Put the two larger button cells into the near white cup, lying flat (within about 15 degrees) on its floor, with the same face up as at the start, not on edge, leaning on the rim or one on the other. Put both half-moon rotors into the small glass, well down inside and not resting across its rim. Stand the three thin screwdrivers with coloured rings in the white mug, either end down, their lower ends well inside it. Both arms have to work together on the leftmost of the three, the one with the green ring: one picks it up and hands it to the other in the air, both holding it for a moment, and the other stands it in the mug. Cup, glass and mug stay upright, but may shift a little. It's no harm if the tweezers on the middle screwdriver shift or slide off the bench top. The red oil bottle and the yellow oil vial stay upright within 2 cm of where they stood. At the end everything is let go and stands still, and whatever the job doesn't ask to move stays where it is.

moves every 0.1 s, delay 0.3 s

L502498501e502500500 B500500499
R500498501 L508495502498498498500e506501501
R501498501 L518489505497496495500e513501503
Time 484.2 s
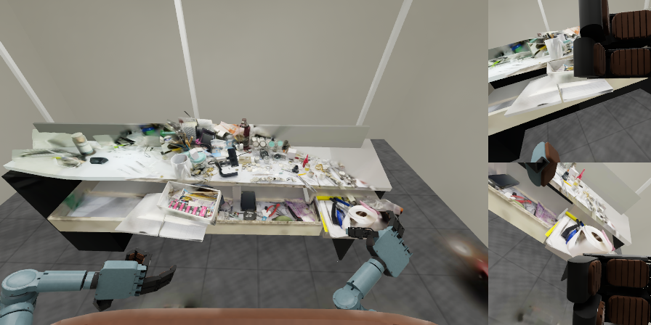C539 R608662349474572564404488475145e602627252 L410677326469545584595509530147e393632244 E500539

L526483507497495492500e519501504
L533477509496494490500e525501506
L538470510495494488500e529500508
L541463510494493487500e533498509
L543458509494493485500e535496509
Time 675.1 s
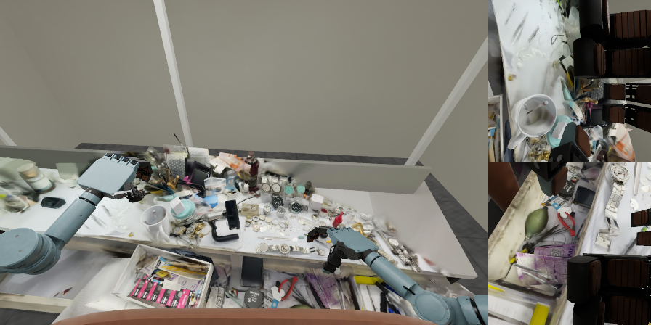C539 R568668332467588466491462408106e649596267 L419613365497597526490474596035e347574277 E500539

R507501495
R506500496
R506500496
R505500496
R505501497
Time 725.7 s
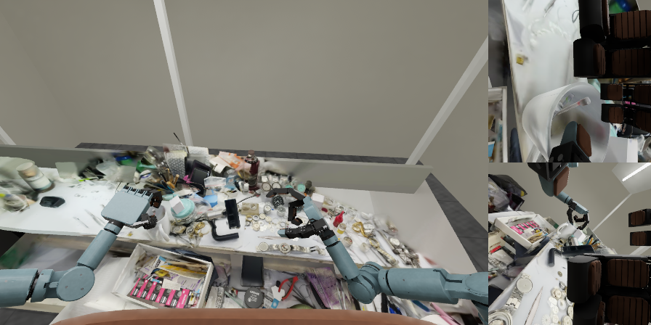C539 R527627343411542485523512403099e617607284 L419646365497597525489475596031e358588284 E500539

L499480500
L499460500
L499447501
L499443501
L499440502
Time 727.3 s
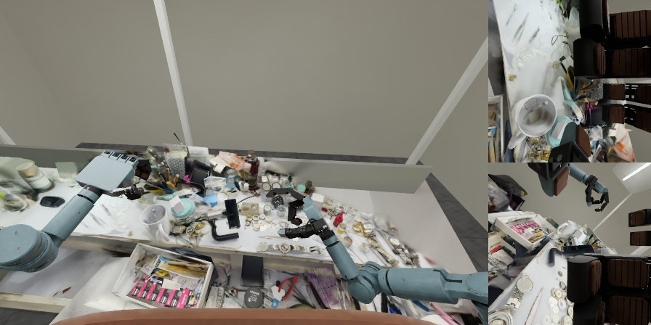C539 R527627344411543486522513403099e617607284 L419611365497597525489475596034e347569280 E500539

R499493518502510498500e491502501
R500493520502513498500e489502502
R500493521502514497500e487502502
R501494523501515496500e486502502
R504495524500517496500e485502501
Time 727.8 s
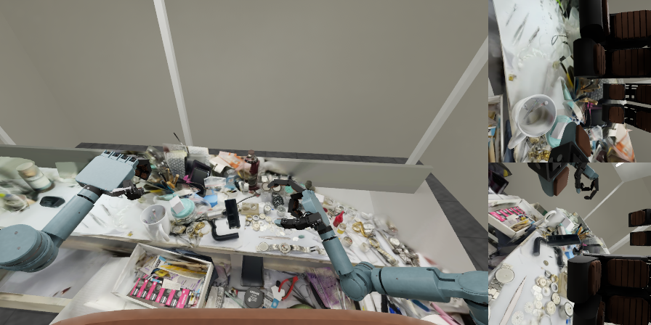C539 R527624353412547505503517401100e613607285 L419611365497597525489475596034e347569280 E500539

R506498523498518495500e485502501
R508501522496518494500e484501501
R509503521495518494500e483501501
R510507519493518493500e481501500
R511511515491518491500e481501500
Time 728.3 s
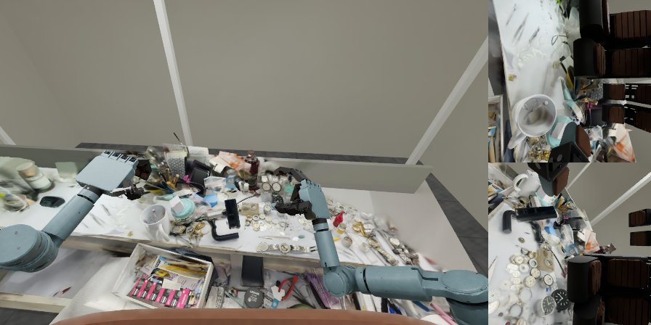C539 R530623366424557532473516405100e605608286 L419611365497597525489475596034e347569280 E500539

R512514510489518491500e481501500
R512518506487517491500e480500499
R511521501485516490500e480500499
R510524496483515489500e480499499
R508526490482513490500e481499498
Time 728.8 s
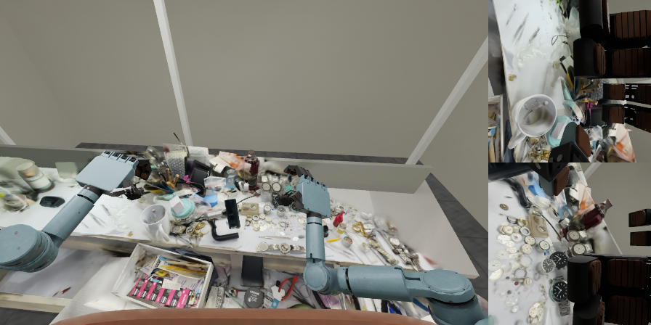C539 R538632373453578540441506419100e595608286 L419611365497597525489475596034e347569280 E500539

R507526485481511490500e482499498
R505527480480509489500e483499497
R503526476479507489500e484499497
R502524472479505490500e485498497
R500522470480504491500e486498497
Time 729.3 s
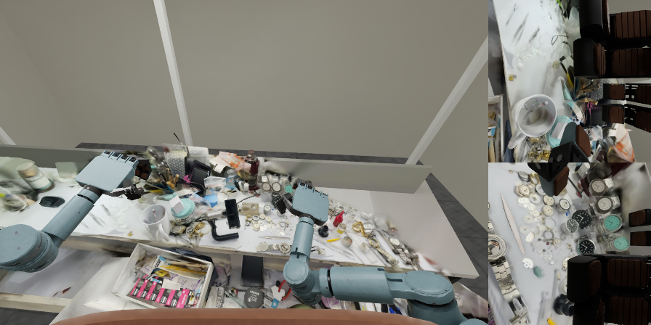C539 R543645367478596519426496433100e586607285 L419611365497597525489475596034e347569280 E500539

R498520469480502491500e485498497
R497517469481501491500e486498497
R497514470482500492500e488498497
R497511472484499493500e490498497
R497508475486499495500e491499497
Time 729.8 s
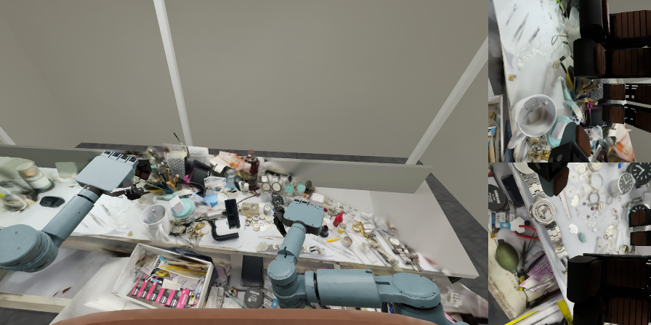C539 R544658349499597477420486442100e578606283 L419611365497597525489475596034e347569280 E500539

R497506478488499496500e493499497
R497505482490499497500e494499498
R497503487493499497500e495499499
R498502493496499499500e497499499
R499501498e500500500
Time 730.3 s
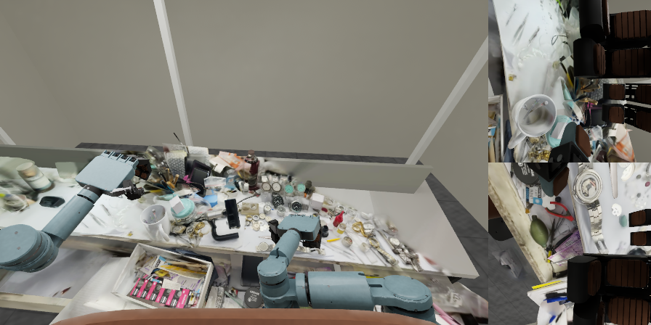C539 R543661337509589455419480444100e574606282 L419611365497597525489475596034e347569280 E500539

hold
hold
hold
hold
R500501502
